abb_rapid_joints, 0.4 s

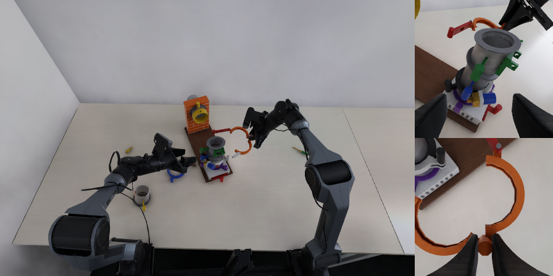R joints 6 115 -99 20 64 -67, 434 -124 152, 18 35 -92, 95 -29 7, 12. L joints -6 79 -36 -86 45 95, 307 126 198, 49 -73 -47, -67 -66 34, 60. Camera -117 41 929, 57 2 -82, 3 -100 0
T_ROB_R: MoveAbsJ [6.1,115.0,-98.8,20.1,64.3,-67.3], vmax, fine, tool0;
T_ROB_R: g_MoveTo 12.4;
T_ROB_L: MoveAbsJ [-6.1,79.1,-36.4,-86.1,45.1,95.2], vmax, fine, tool0;
T_ROB_L: g_MoveTo 60.0;

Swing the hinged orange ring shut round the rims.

T_ROB_R: MoveAbsJ [10.3,113.8,-99.0,23.3,61.7,-81.4], vmax, fine, tool0;
T_ROB_R: g_MoveTo 0.0;
